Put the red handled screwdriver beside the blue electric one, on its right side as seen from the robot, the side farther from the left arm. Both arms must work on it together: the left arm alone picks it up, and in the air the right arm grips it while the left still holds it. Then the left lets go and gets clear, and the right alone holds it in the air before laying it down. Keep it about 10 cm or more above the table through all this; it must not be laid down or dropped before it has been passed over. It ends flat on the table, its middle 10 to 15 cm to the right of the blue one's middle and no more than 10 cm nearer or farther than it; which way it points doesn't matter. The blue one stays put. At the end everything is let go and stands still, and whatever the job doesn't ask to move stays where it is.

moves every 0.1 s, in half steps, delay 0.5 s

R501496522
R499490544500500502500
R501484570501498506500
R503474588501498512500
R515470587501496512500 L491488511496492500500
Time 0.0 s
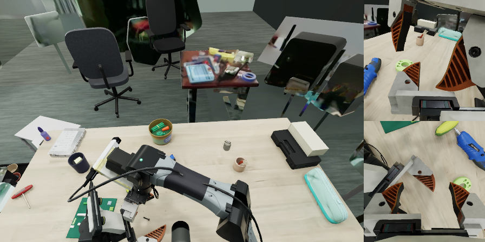C546 R461661314483598508530497595109 L478669305588508546547489412108

R522472580501494512500 L483476524492484501500
R526478565501490512500 L467454542490474501500
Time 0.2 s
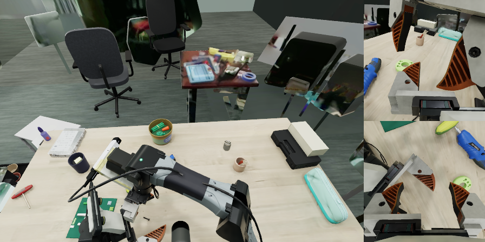C546 R462662316485599508530497595109 L478669305588508546547489412108

R529482555501490510500 L456426556495466505500
R523482541501490510500 L456418554499468506500
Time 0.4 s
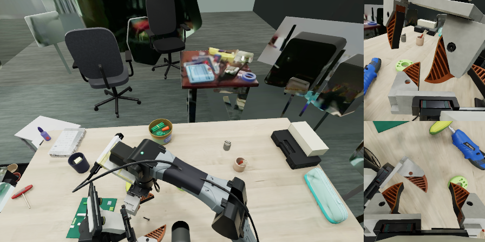C546 R463661321485599508532497595109 L478669305588508546547489412108

R524482533501490510500 L453424556499468506500
R528482529501492512500 L445426559499466508500
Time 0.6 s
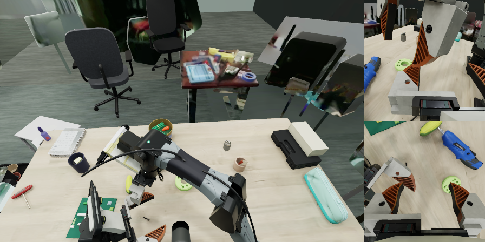C546 R466660329483598508533498594109 L478670305588509546547485413108

R529482527501492512500 L447430557499468508500
R533476522503494512500 L443428557499468510500
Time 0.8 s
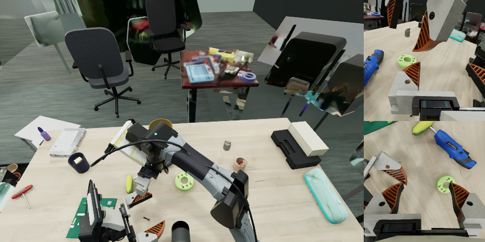C546 R469660334483598508533498594109 L475669308585513551553479418108

R530464518506494513500 L437430560499466510500
R528460515506494515500 L435432560499466512500
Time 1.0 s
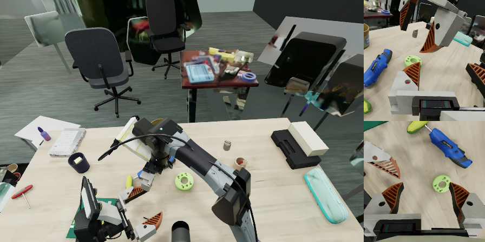C546 R472660338482598507532499595109 L471664313579516559561475425108

R524462513506494515500 L431436559499468512500
R524466511506494513500 L427438559497468512500
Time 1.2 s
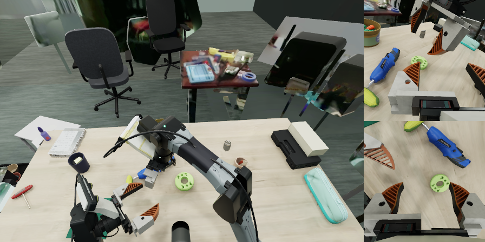C546 R474661340482598506532500595109 L468662317575519563566472430108

R521468509506494513500 L425438560497468512500
R519468510506494513500 L423440558497470512500
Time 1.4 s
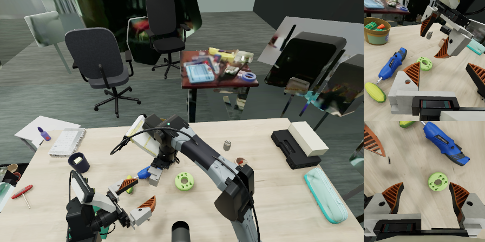C546 R478663343482598504532501595109 L463658322568524569573469439108

R517468508508496513500 L418442554497470512500
R513468506508496513500 L418444552498470514500
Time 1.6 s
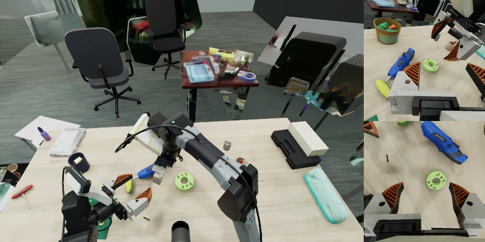C546 R480662344481598505531502595109 L459656326564527572577468445108

R510466503507496511500 L416448551498470514500
R508466503505496511500 L413446549498472514500
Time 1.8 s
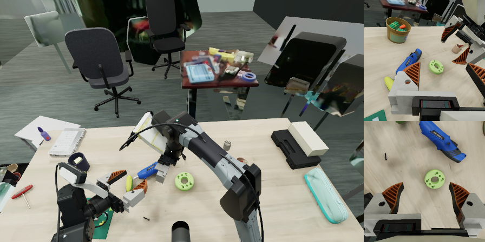C546 R483662345480598504531502595109 L453654331556532576582465455108

R508468503505496511500 L411450547498472514500
R504468501505498511500 L409454545496472515500
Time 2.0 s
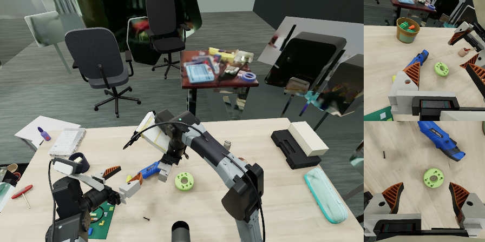C546 R484662346480598504531503595109 L448653334551536578585464461108

R502468500505498511500 L406458542496474515500
R500468498507498511500 L406460542496474515500
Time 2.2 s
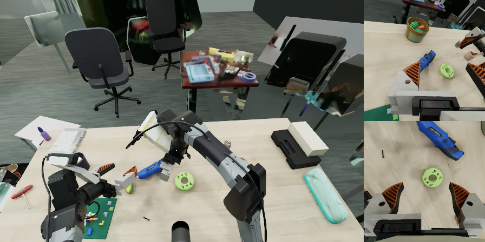C546 R486662347479598504530502595109 L441652339543541580588463472108

R500468498507498509500 L404464538496474515500
R500466498507498509500 L403466534494476515500
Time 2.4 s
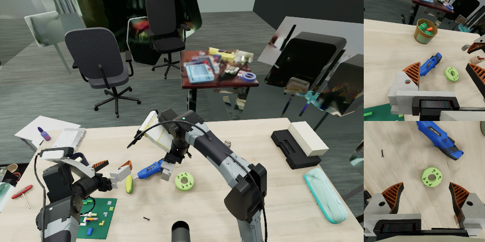C546 R486662347479598504530503595109 L436651342538544581590462478108

R500470500505498509500 L401466532494476513500
R498480500505498507500 L401468530494476515500
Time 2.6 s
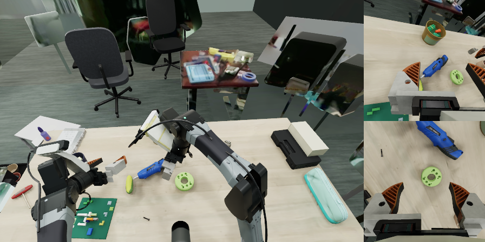C546 R487662347479598504530503595109 L429650345532549581592462487108

R498490502 L399472529494476515500
L400474524492478515500
